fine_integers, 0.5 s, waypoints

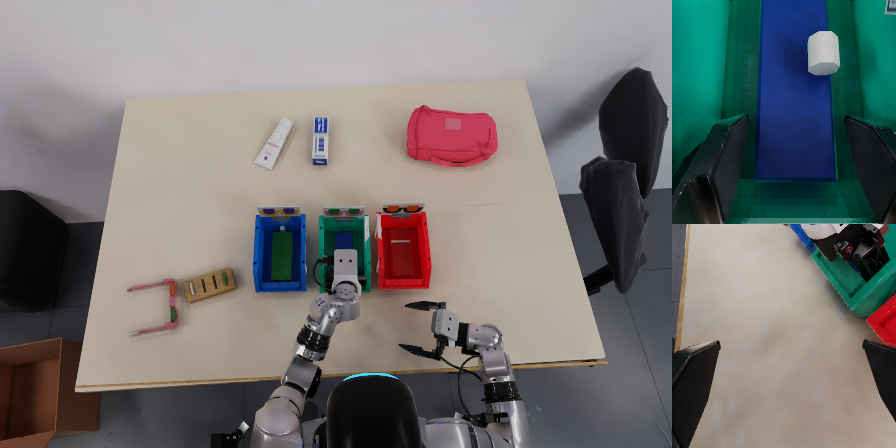R 224 -114 70, 21 93 -30, 98 -22 2, 82. L 363 18 33, 70 0 -71, 0 -100 -1, 54. Camera 33 38 1035, 41 0 -91, 0 -100 0
22399,-11394,7031,-16082,-13092,-11980,8180,36337,1845,3281,-29027,11,-11881,5449

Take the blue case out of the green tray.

22399,-11393,7033,-16082,-13092,-11981,8180,37730,1969,1892,-29067,-139,-11646,5434
